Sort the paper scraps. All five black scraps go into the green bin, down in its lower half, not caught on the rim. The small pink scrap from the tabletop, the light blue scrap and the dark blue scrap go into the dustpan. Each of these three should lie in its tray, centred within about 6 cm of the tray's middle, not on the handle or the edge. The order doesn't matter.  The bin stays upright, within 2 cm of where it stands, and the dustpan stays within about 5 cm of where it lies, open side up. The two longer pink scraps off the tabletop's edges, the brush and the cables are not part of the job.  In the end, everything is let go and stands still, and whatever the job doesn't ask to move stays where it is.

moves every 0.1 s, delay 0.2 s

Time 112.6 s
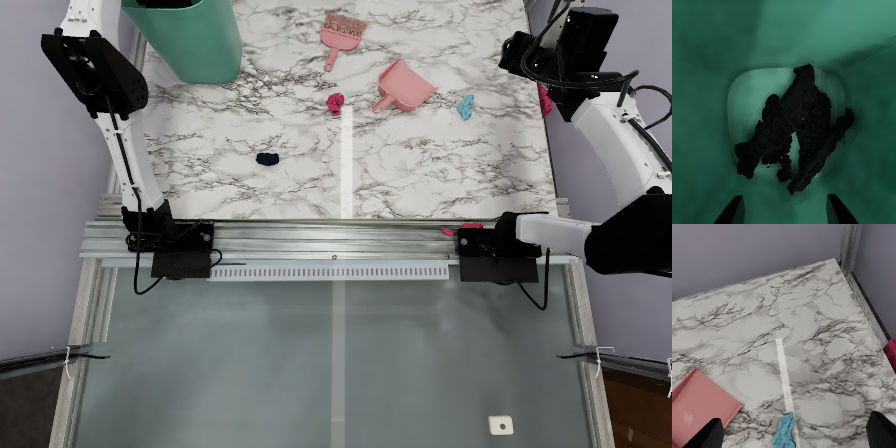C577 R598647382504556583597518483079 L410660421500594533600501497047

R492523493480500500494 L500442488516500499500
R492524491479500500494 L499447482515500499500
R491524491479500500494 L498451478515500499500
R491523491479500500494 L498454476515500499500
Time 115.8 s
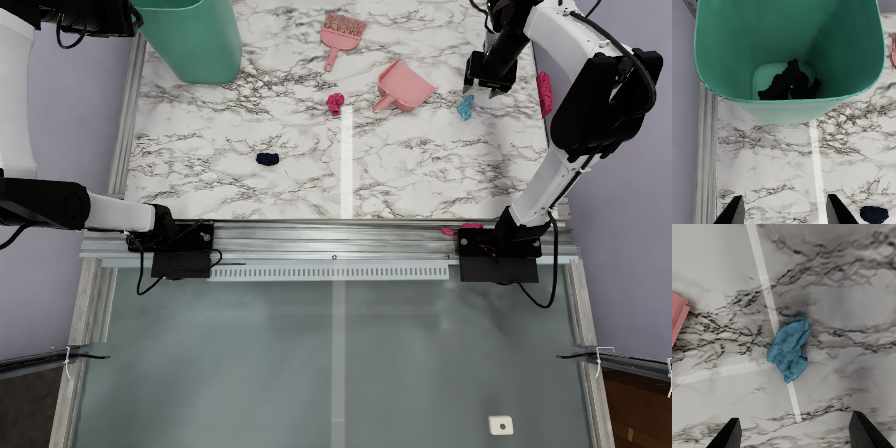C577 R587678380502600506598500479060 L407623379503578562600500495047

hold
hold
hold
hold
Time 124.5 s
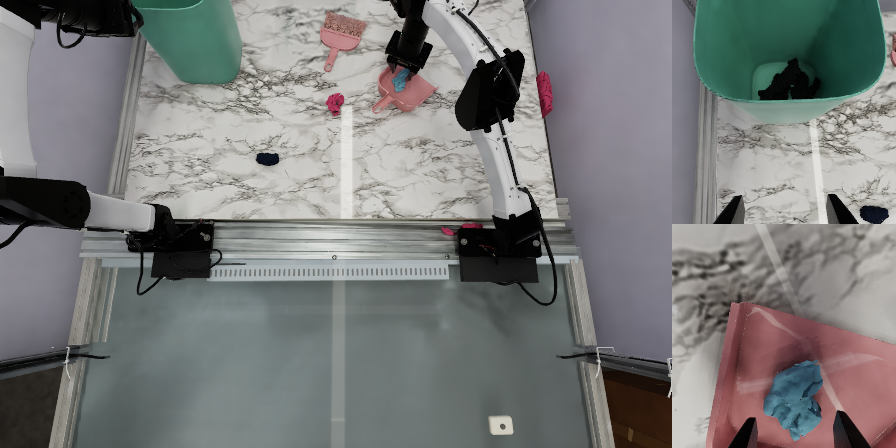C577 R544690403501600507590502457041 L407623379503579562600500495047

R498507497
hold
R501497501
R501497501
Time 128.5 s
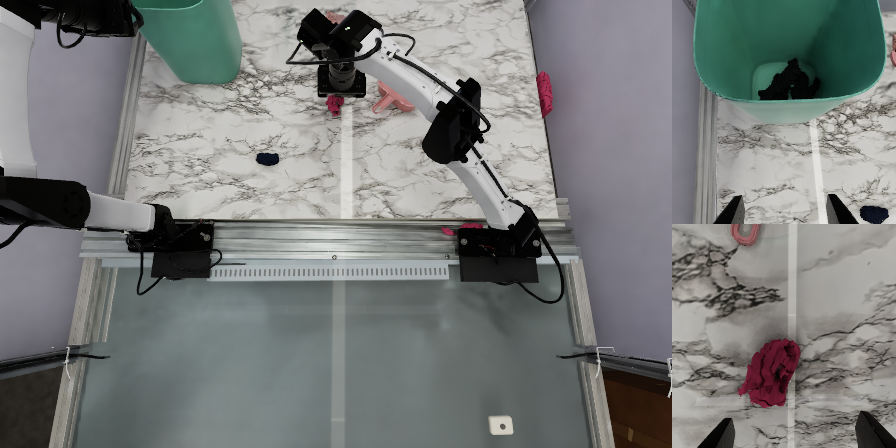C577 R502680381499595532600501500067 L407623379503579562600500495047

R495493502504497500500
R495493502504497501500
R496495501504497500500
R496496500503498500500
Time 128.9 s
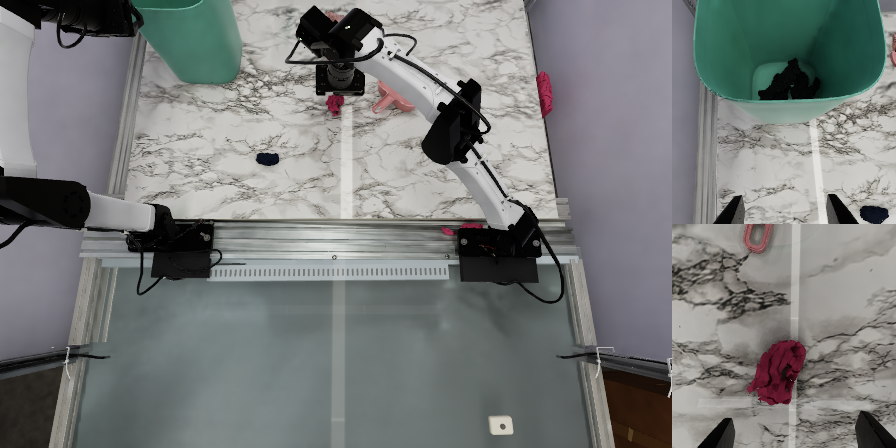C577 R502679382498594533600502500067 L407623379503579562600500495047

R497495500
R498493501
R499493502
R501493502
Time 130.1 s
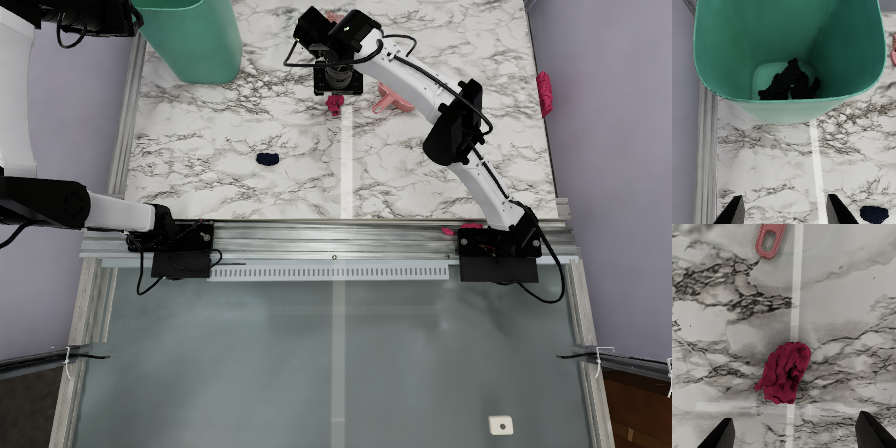C577 R500677382497593536600502503067 L407623379503579562600500495047

R501502500
R501502500
R501502500
R501502500
R501502500
R498514500499504499500
R496527499498507498500
R494540499497511498500
R493552500497513497500
R494553500497510497500
R495545501498507497500
R494530503500504499500
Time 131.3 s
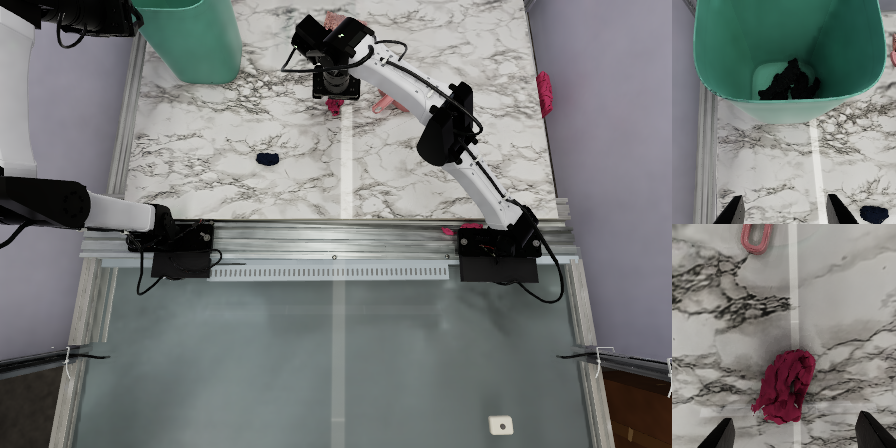C577 R500685383501594534600501494067 L407623379503579562600500495047

R495523503
R495518503500502500495
R495514502500501500495
R497514500500501499494
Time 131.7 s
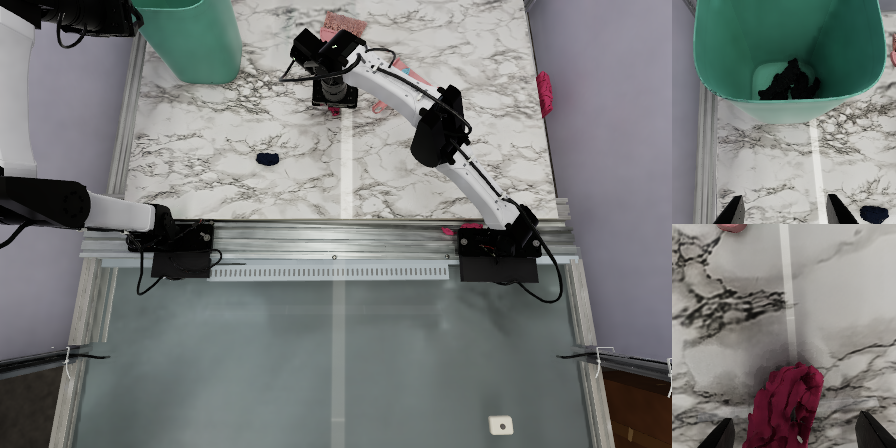C577 R499692383503594533600500491066 L407623379503579562600500495047

R499514499499501499494
R500514498499501499494
R500514498499501499494
R500512498499501499494
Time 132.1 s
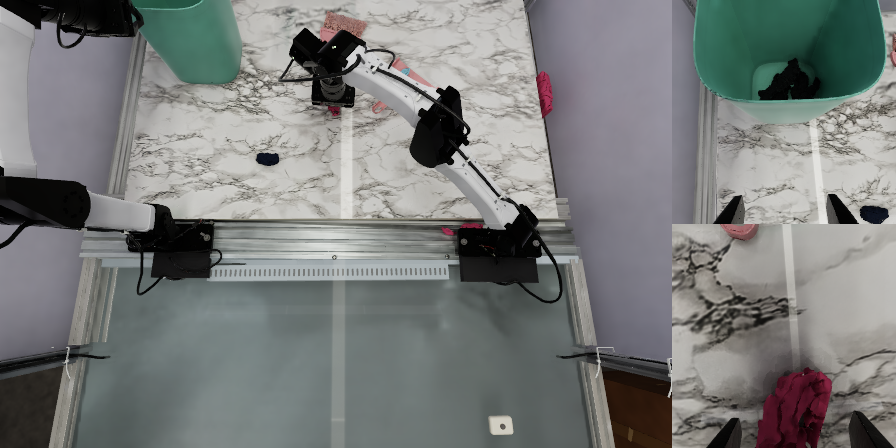C577 R499693384502594534600501491057 L407623379503579562600500495047

R498505499500501500494
R498503500500501500494
R499503499500500500494
R499502500500500499494
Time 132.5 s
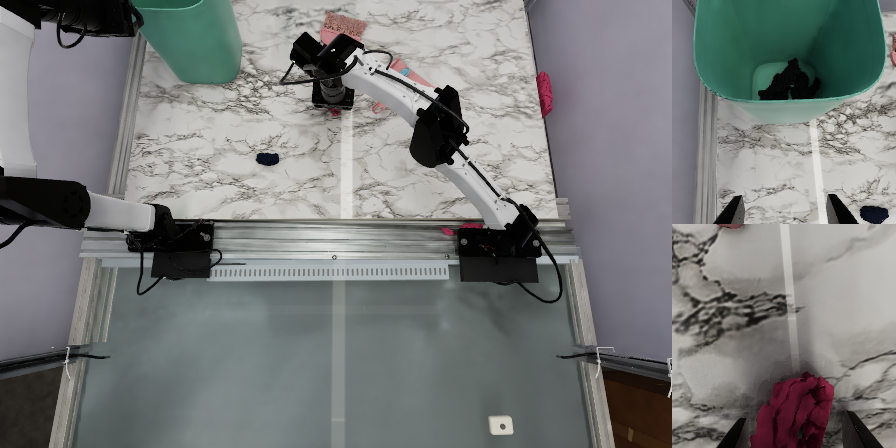C577 R499695384503594533599500490049 L407623379503579562600500495047

R499500499500500499494
R499499499500500500494
R502500497500500499494
R503499497499499499494
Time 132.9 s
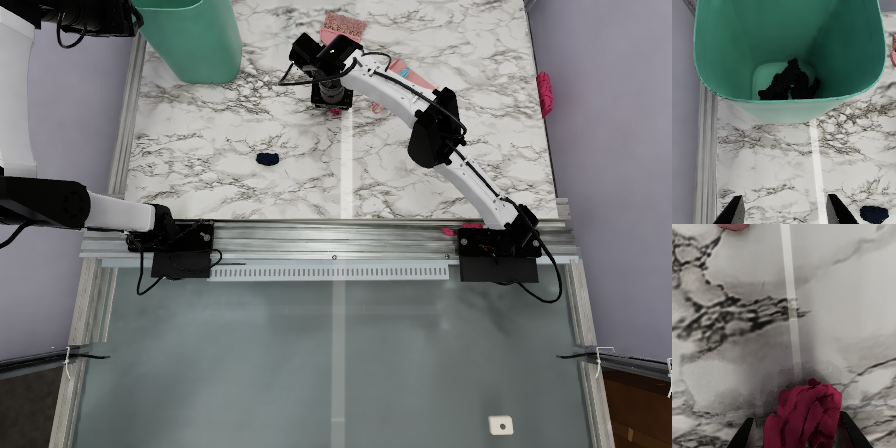C577 R498696385503594534599501489041 L407623379503579562600500495047

R502497498500500499494
R503497498499500499494
R502497498499500499494
R501497499499500500494
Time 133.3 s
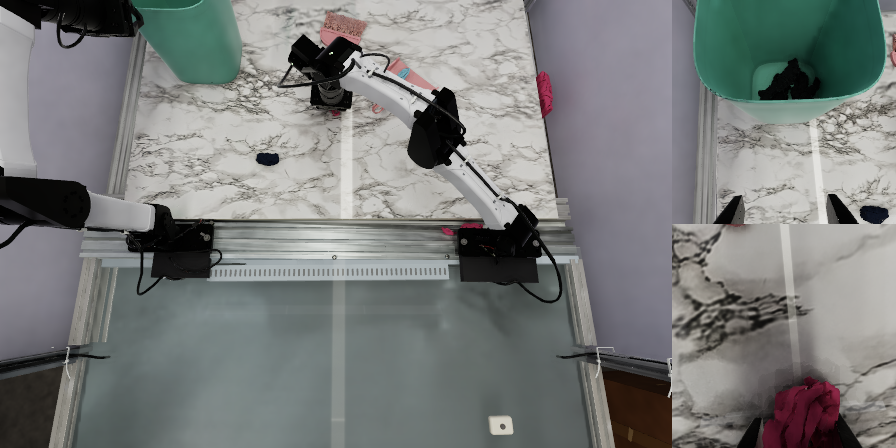C577 R498697384504594534599500489032 L407623379503579562600500495047

R501497500500500500494
R498499502500500501494
R497499502501500502494
R497499502501500502494
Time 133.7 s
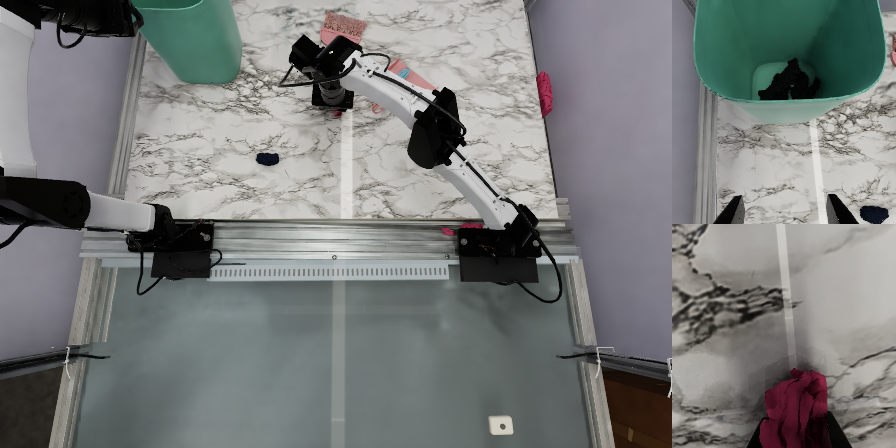C577 R499696383505594533599498489024 L407623379503579562600500495047

R498502501500500501494
R498500502501500501494
R498498502501500502494
R498498502501500501495
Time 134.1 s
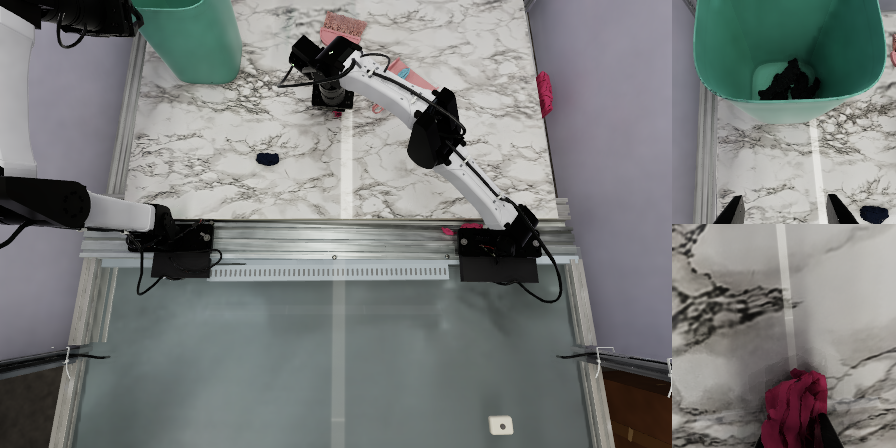C577 R499697383505594533599498489019 L407623379503579562600500495047

R499498501500500501495
R499485500502500502507
R499472499503500504500
R499451497505500506500
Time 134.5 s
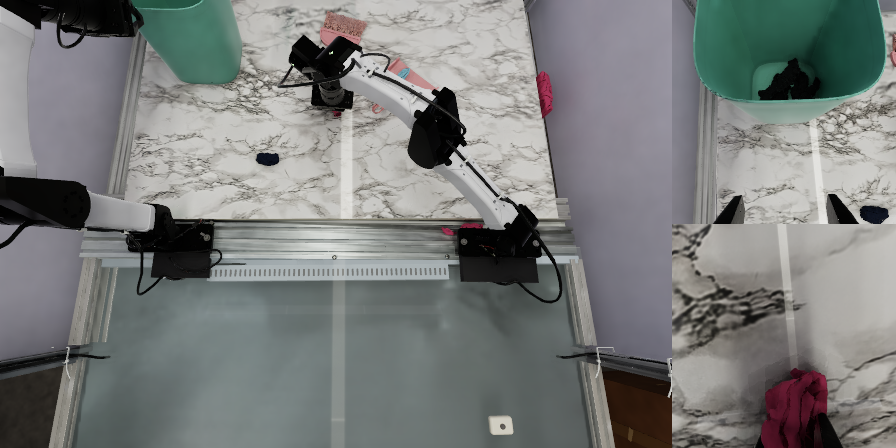C577 R499697383505594533599499489019 L407623379503579562600500495047

R498429496508500509500
R497437497507500509500
R498458496505500505500
R499484496
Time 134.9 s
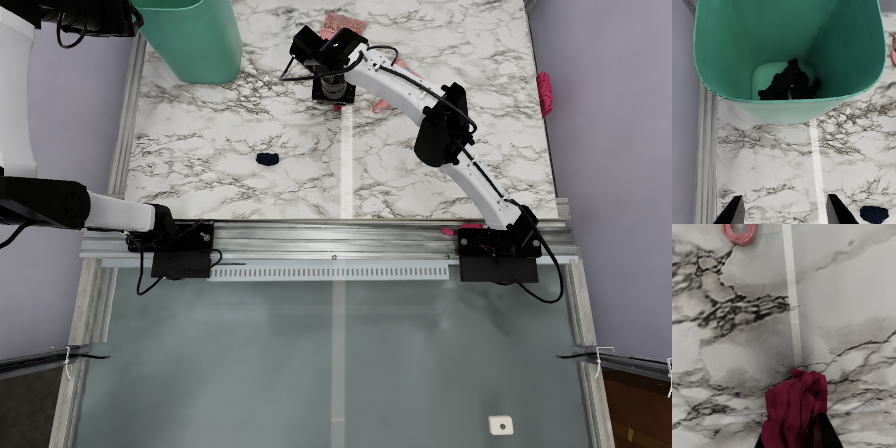C577 R499683383499593538599506490019 L407623379503579562600500495047

R501504496
R501507496
R501507497
R502507497
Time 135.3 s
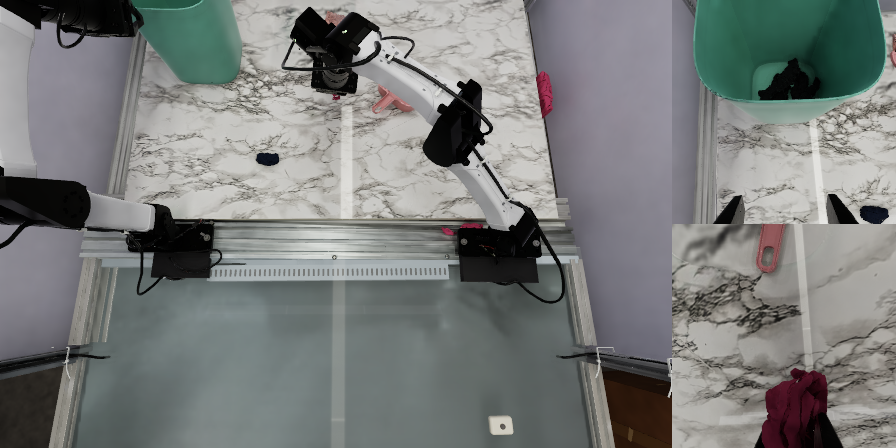C577 R498677383496591540599509490019 L407623379503579562600500495047

R502506498
R503506499
R503506500
R502505500
R501503500
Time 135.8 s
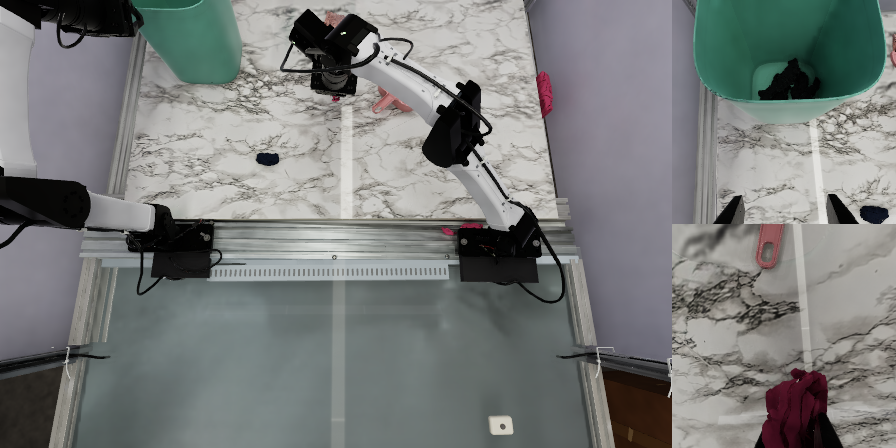C577 R498678382497592540599508490019 L407623379503579562600500495047

hold
R499497501
R499498501
R499497501
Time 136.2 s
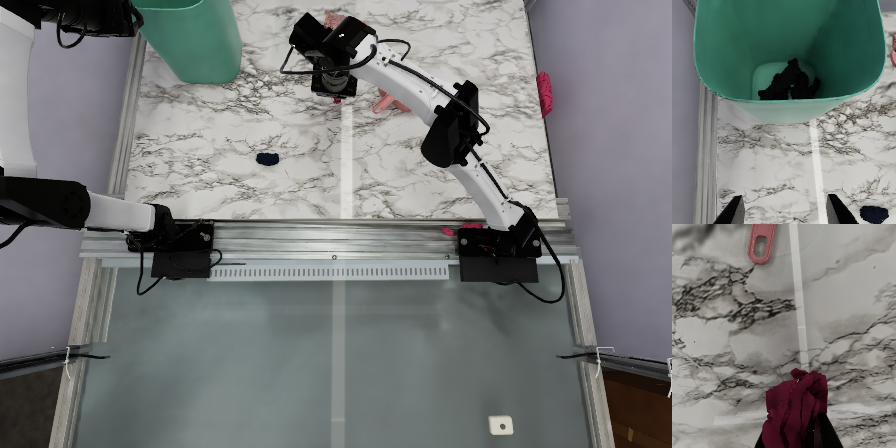C577 R499679382498592539599506490019 L407623379503579562600500495047

R499497501
R499497501
R499497501
R499498501
R499498501
R499498501
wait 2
R501502500
R501503499
R501503499
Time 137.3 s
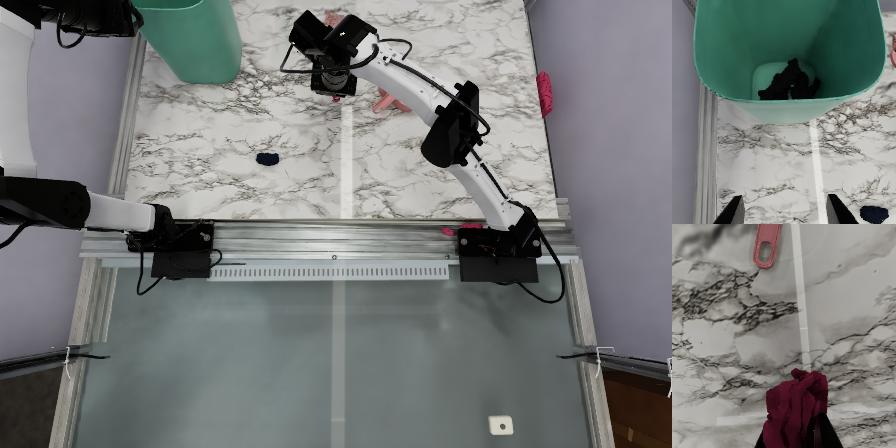C577 R498678382497592540599507490019 L407623379503579562600500495047

R510500504499494499500
R519498508498489498500
R532493513498482497500
R536475521500478501500
R526465522503481505500
R524463521504478506500
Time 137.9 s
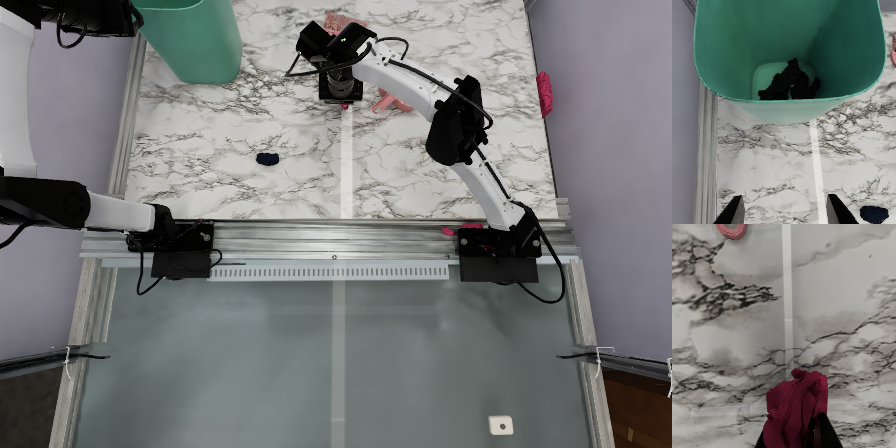C577 R505685382503594534600498498019 L407623379503579562600500495047

R524472517503475505500
R520483509501477503500
R525484510501476503500
R530483514502475504500
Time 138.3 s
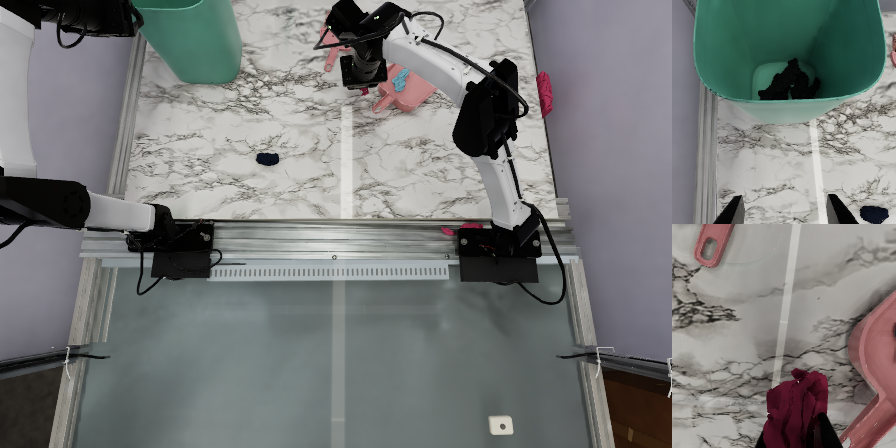C577 R516679387497594533599498515019 L407623379503579562600500495047

R526483511502477504500
R529481512503476505500
R529482513504475505500
R525486508503477504500
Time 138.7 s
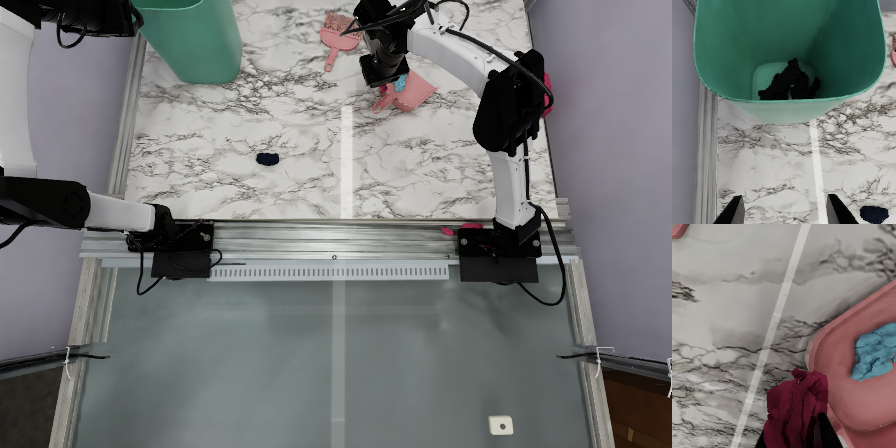C577 R527679390493595529595497532019 L407623379503579562600500495047

R528489509503476504500
R530492510503475505500
R527493507503476505500
R530496508504476505500
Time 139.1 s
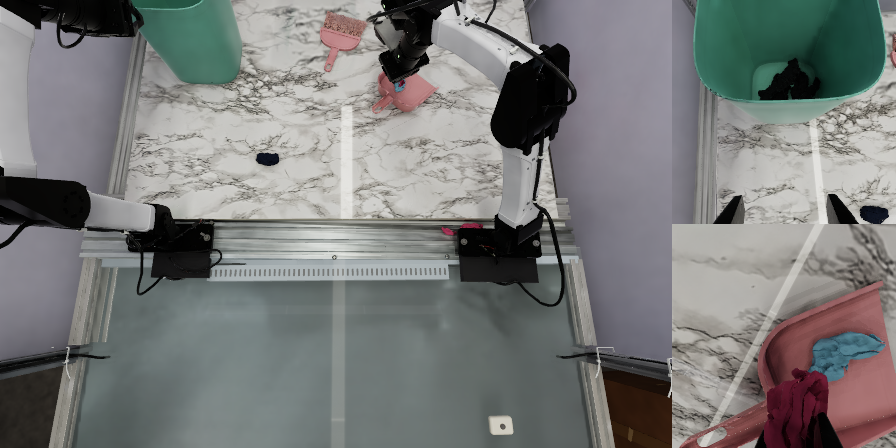C577 R539680393487596526586497552019 L407623379503579562600500495047

R529498509505475505500
R526499507504476505500
R517505507504480505500
R509508505505484506500
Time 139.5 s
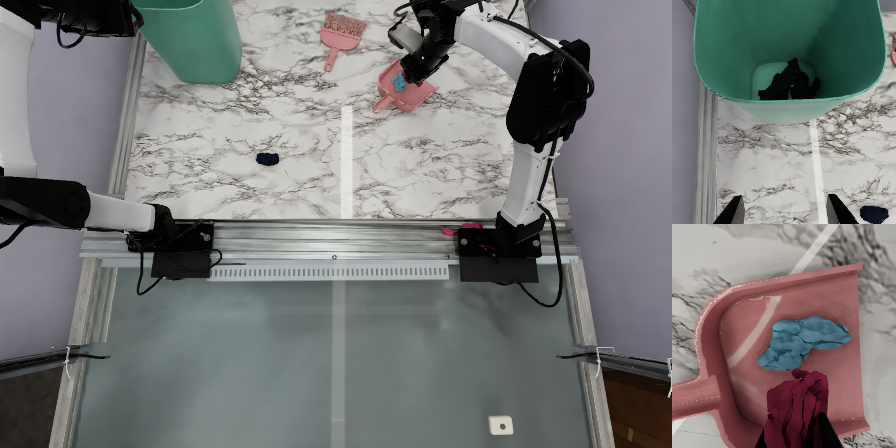C577 R551684395484596521575498566019 L407623379503579562600500495047

R501511503504488506500
R498510502504490506500
R497505505504493506500
R496506504504495506500
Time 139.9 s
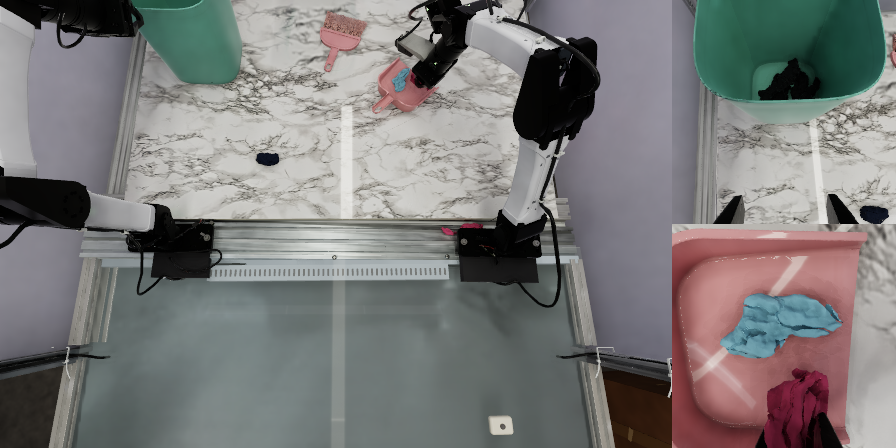C577 R556688395482596520568498573019 L407623379503579562600500495047

R497506503502496506500
R497507502502497505500
R497507502501498505500
R498510501501498505500
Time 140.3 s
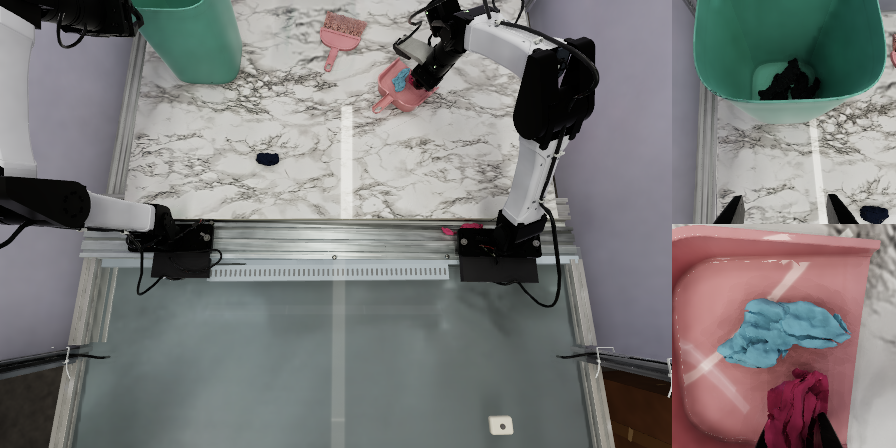C577 R555691396480595522565496576019 L407623379503579562600500495047

R498512500500498505500
R498510499500498505522
R498508500499498504522
R498505500499498504516
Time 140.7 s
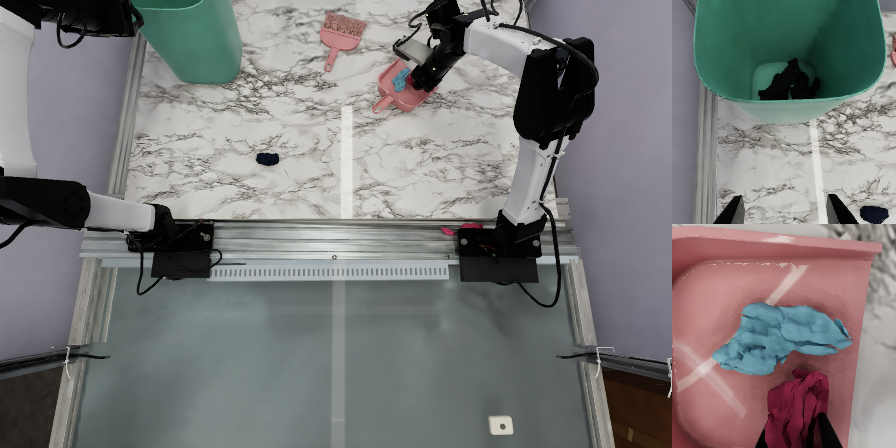C577 R555692396479595523565496576024 L407623379503579562600500495047

R499504500499498504500
R498503500500498504500
R498501500500498505500
R499501500500499504500
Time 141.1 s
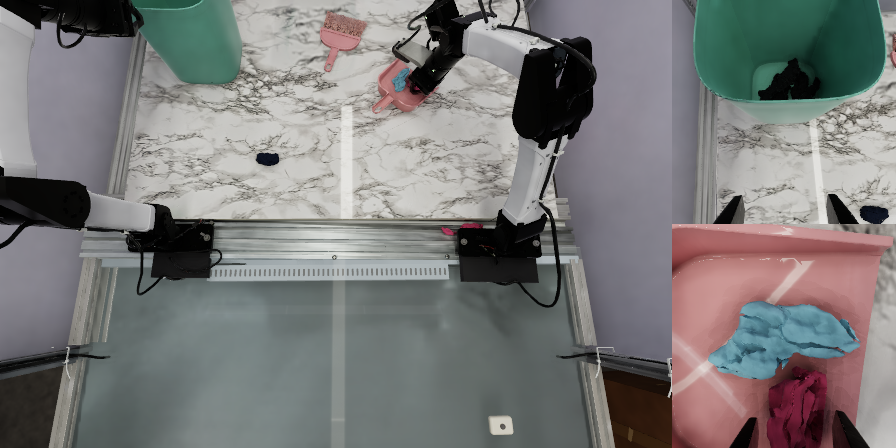C577 R555693396479595522565496576040 L407623379503579562600500495047

R499502499500499503500
hold
R498499499
R499498499
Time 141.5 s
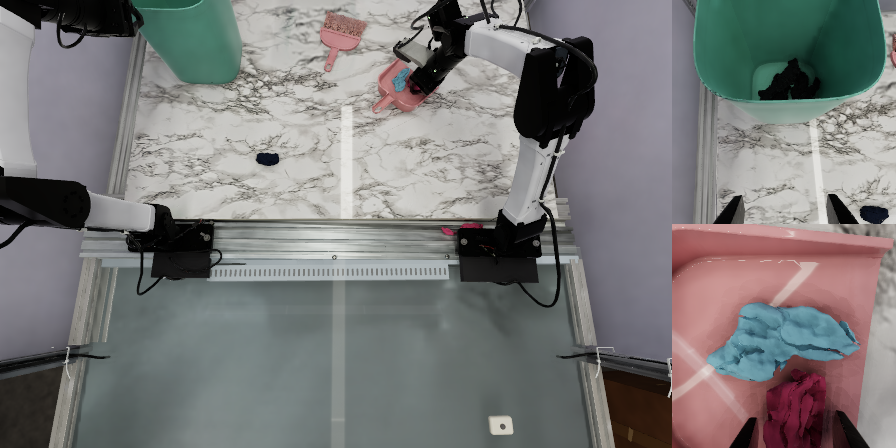C577 R555694396476595522564498577040 L407623379503579562600500495047

R499497500
R500498500
R500497500
R500497500
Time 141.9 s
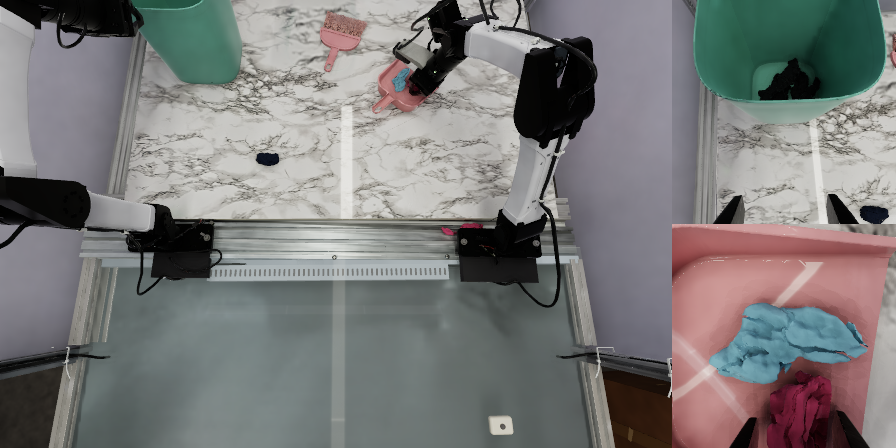C577 R555695396475594522564499577040 L407623379503579562600500495047

R500497500
R500497500
R501497500
R501497501
R501482500
R500466500
R489459493500498500500
R476456490502496501500
R466460484502494502500
R470474483500495501500
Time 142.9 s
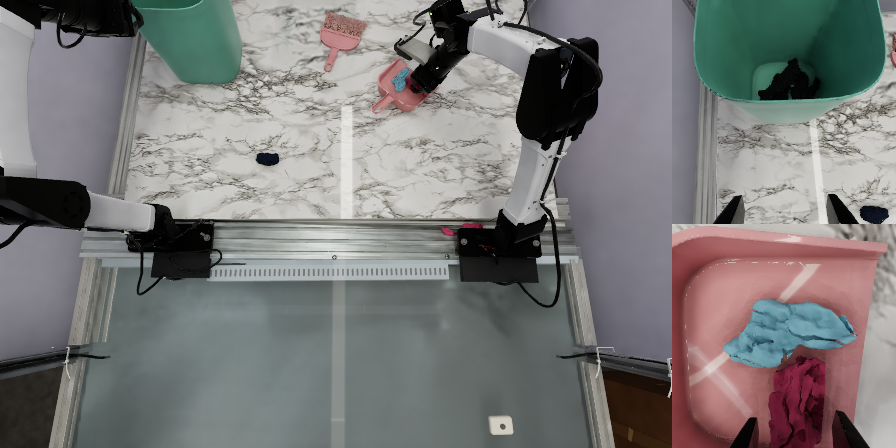C577 R555689395475594522564499577040 L407623379503579562600500495047

R468479482500495501519
R468480483500496502519
R462476480501495503512
R466476484501496503500
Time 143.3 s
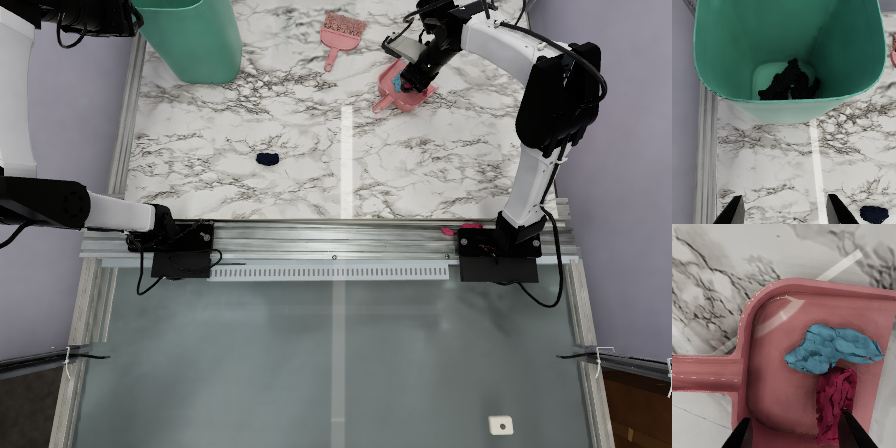C577 R545683390473594520558499582058 L407623379503579562600500495047

R464476484502496503500
R463479484501496503500
R459481480501495504500
R464483483501496503500
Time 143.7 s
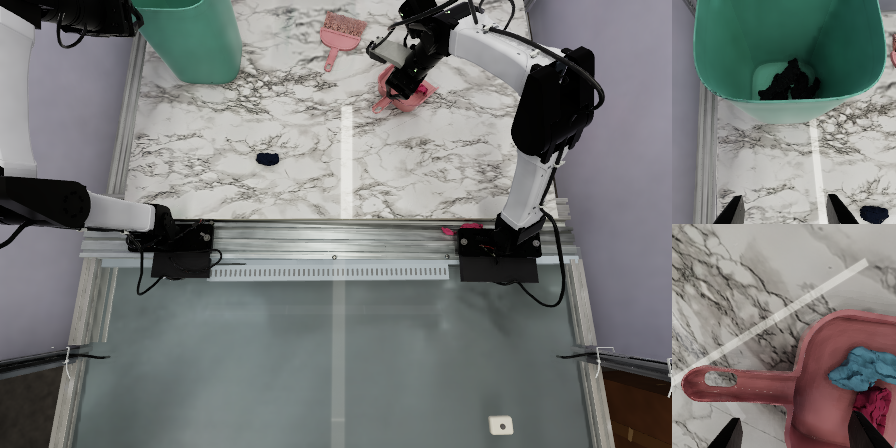C577 R535679384470594519552499585059 L407623379503579562600500495047

R464485483501496503500
R463484483501496504500
R458485481501495504500
R464488483501495504500
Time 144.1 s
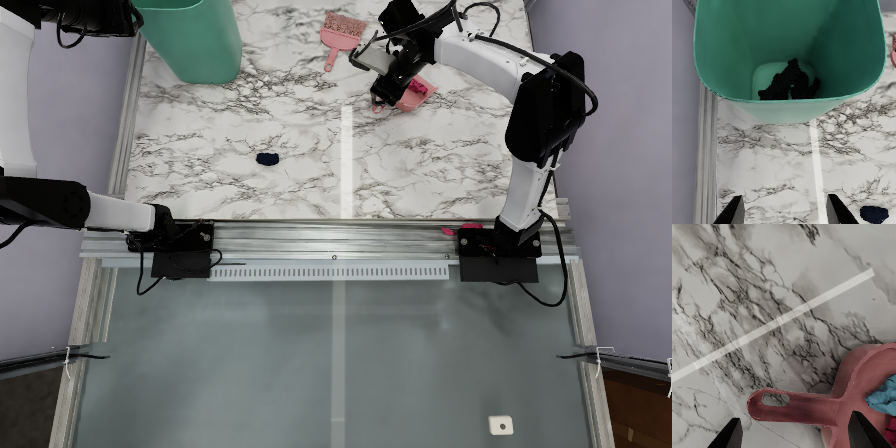C577 R525677379468593518547499588059 L407623379503579562600500495047

R462491482501495504500
R462495481500495503500
R456495480500495504500
R461495484500496504500
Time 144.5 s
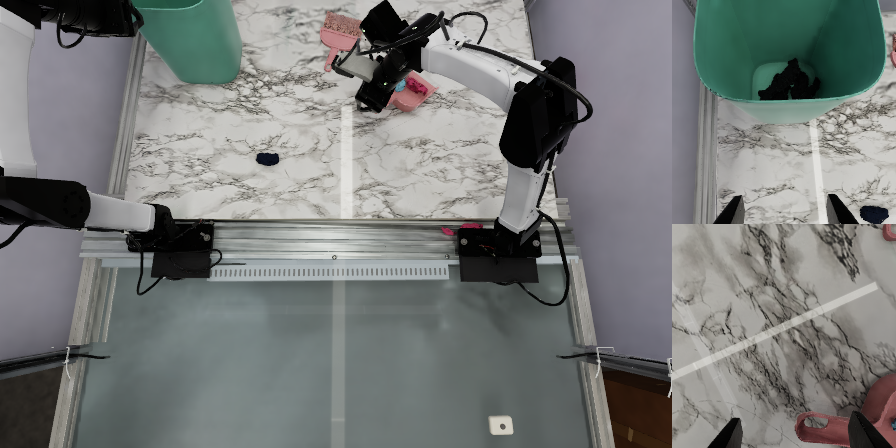C577 R517675373465592516541499591059 L407623379503579562600500495047

R461501483500496503500
R461506482499496502500
R455507480500494503500
R459505484500495503500
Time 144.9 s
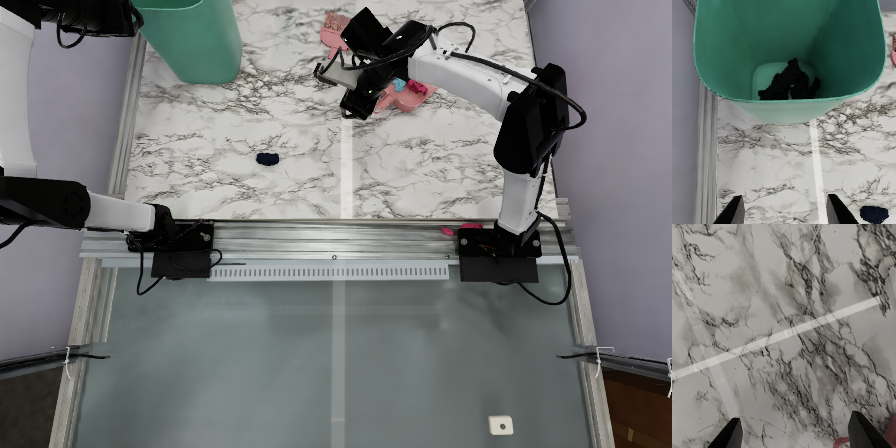C577 R507673367461591515535499594059 L407623379503579562600500495047

R459505483500495503500
R459504483501496504500
R454504480501495504500
R461505482500496503500
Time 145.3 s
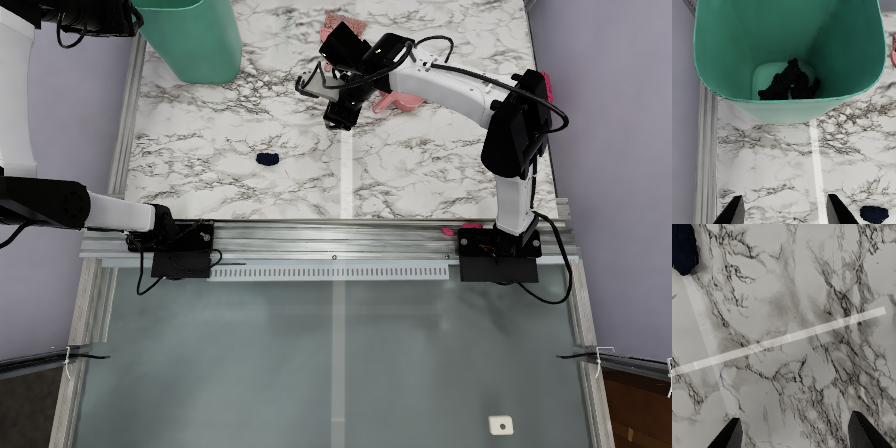C577 R496674361458590513528500596059 L407623379503579562600500495047

R459505482501495504500
R460506482501495504500
R457506480501495504500
R460506481501496504500
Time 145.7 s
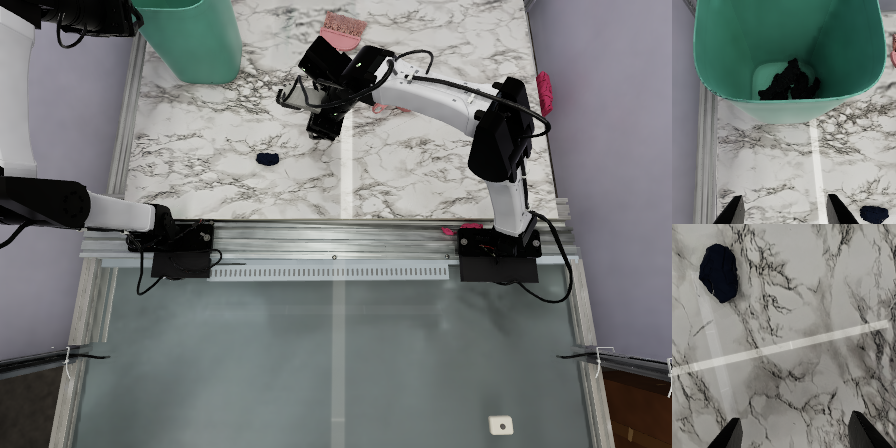C577 R487674355456589511522500597059 L407623379503579562600500495047

R463506482500496504500
R469506486500497503500
R471504490501498503500
R473505489500498503500
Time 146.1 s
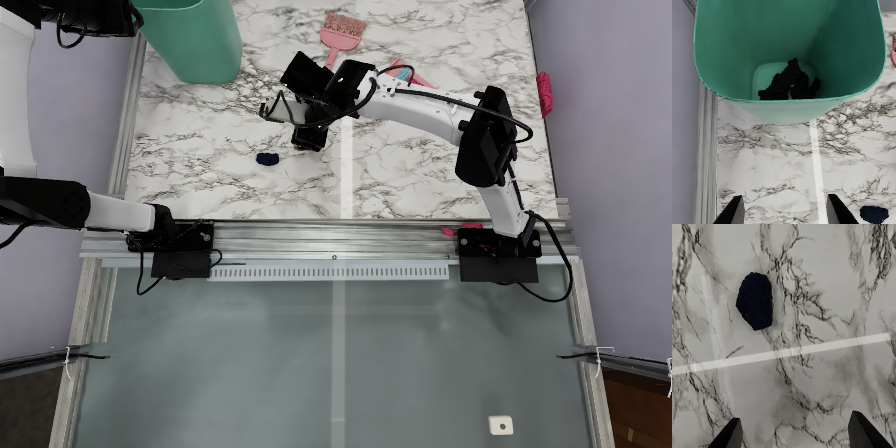C577 R478675348453588509516499599059 L407623379503579562600500495047

R477506488
R479506490500498502500
R481506492
R482506493
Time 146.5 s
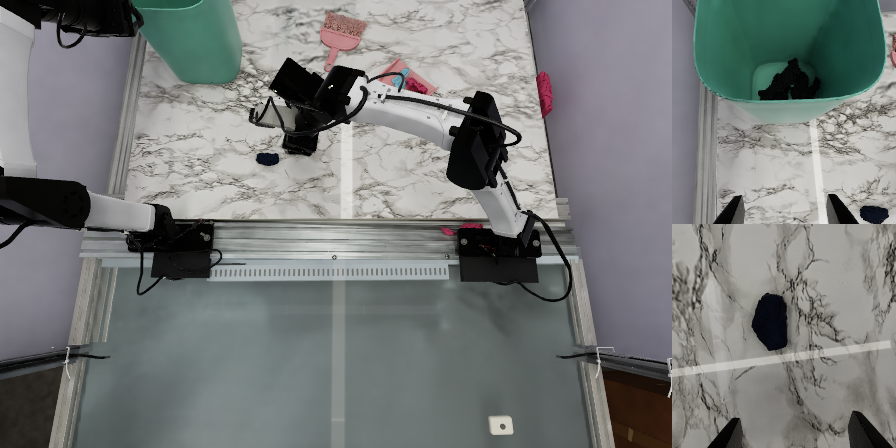C577 R472676345451587508513499599059 L407623379503579562600500495047

R482505493500499502500
R482505492
R485506493
R486505495
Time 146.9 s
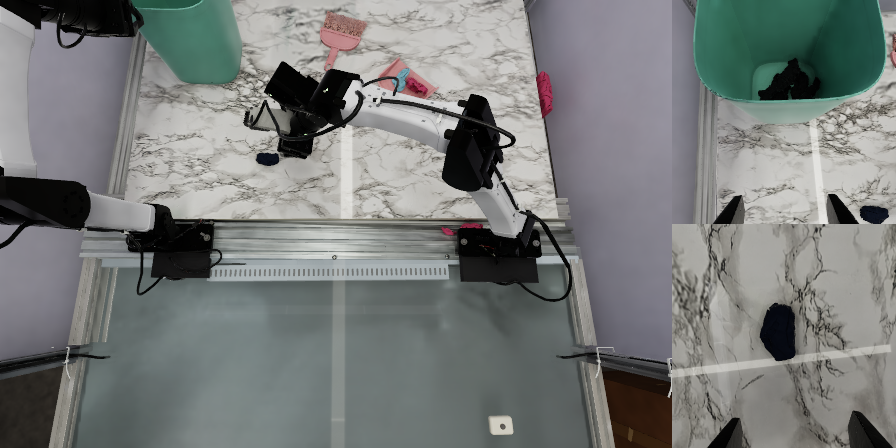C577 R470676344450586507512499599059 L407623379503579562600500495047

R488506497
R489505499
R490505498
R490505498
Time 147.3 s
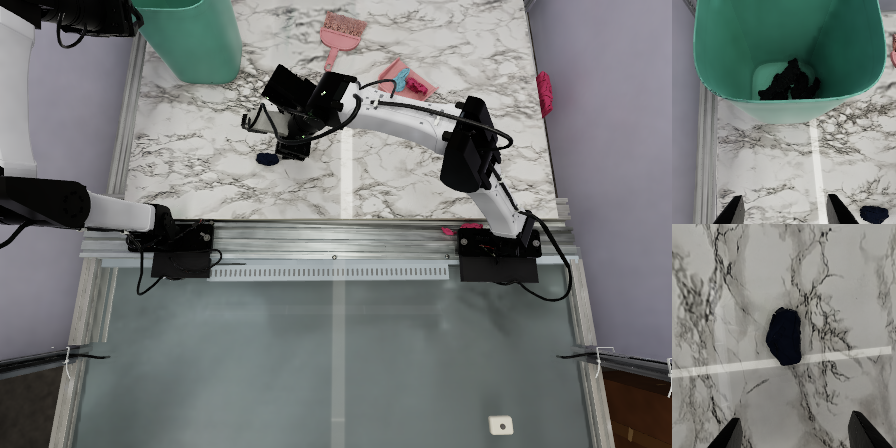C577 R469676343450586507512499599059 L407623379503579562600500495047

R491505498
R494504498
R497500500
R499498501
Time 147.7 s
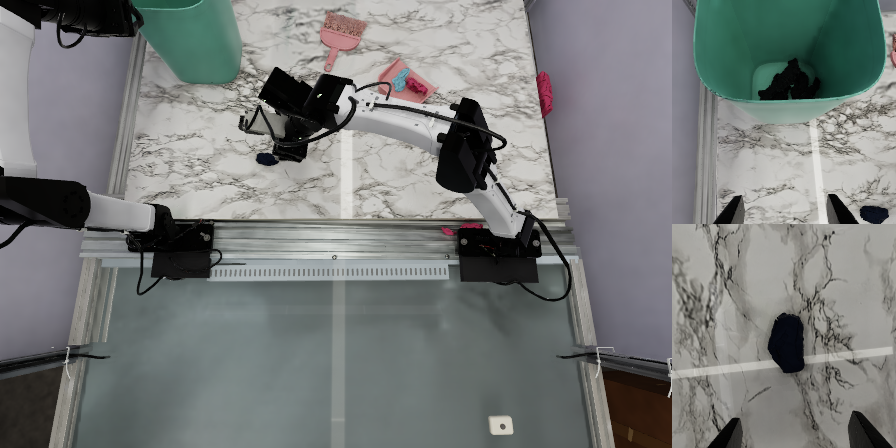C577 R467677343450586507512499599059 L407623379503579562600500495047

R499497502
R500497502
R500498502
R500498501
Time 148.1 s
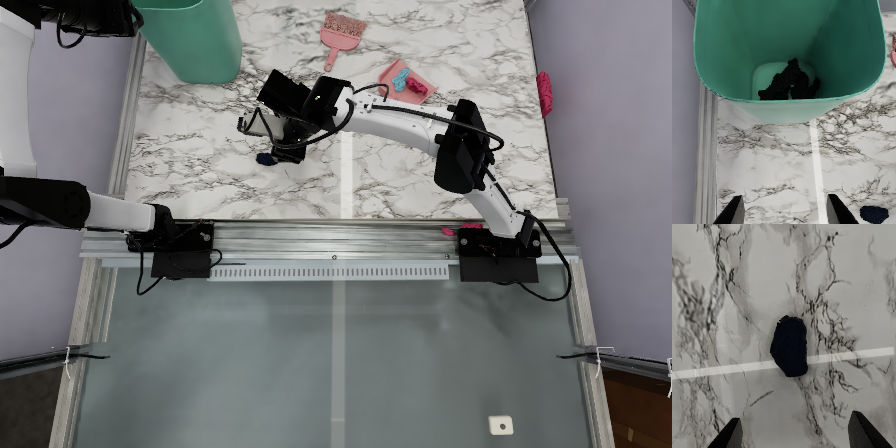C577 R466678342449586507512499599059 L407623379503579562600500495047

R500498501
R500498501
R500498501
R500498501
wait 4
R494513501
R487525502
R479538502
R476549502
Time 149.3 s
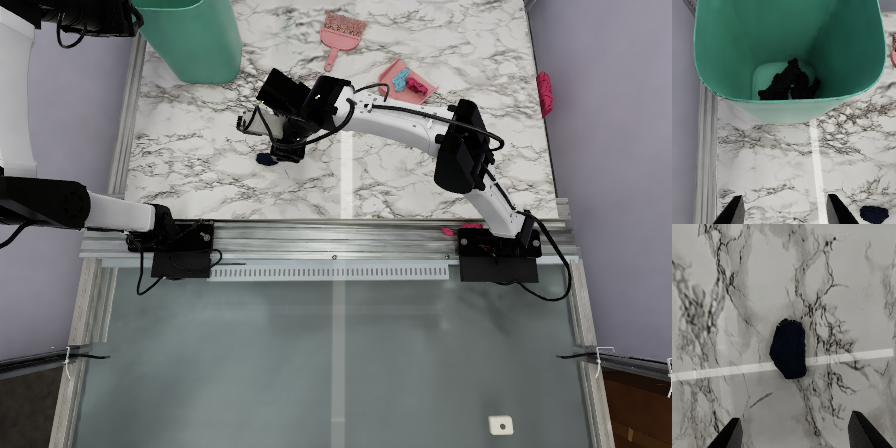C577 R465678343448585507512499599059 L407623379503579562600500495047

R482541499
R484532497
R485522497
R484514498
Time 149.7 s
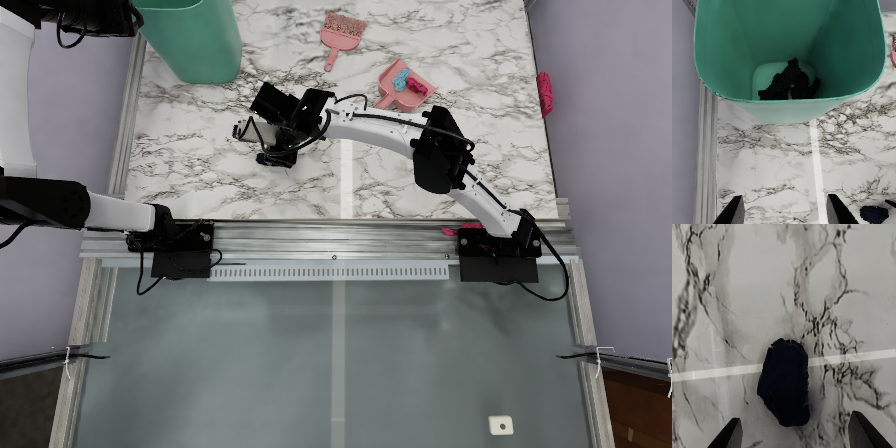C577 R460690344450587506512500599059 L407623379503579562600500495047

R487516498
R493515496500500500495
R496511496500500499495
R498508496500500500494
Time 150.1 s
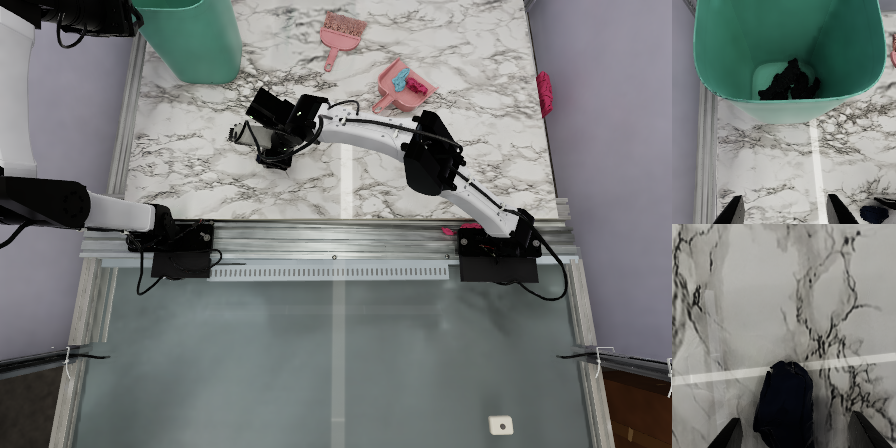C577 R456694345449586507512499599058 L407623379503579562600500495047

R498506496500500500494
R499507496500500499494
R500508495499500499494
R501508495499500498494
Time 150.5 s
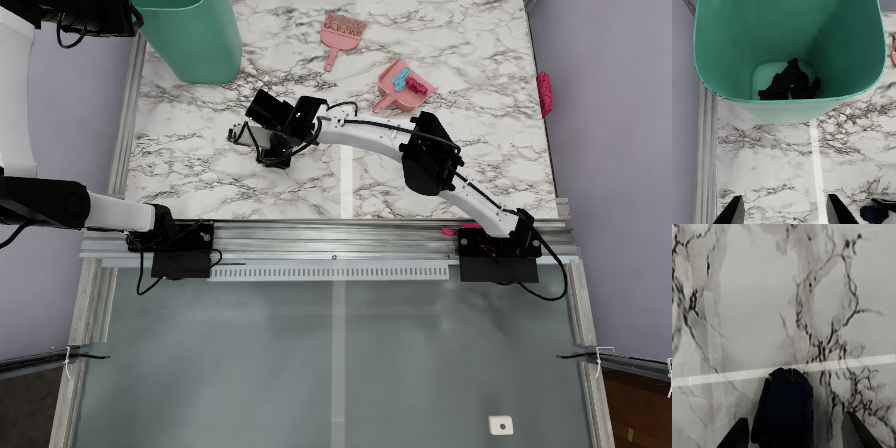C577 R455694345448585507512499599049 L407623379503579562600500495047

R501508496499500498494
R502508498499500498494
R502507499499500499494
R502503501500500499494
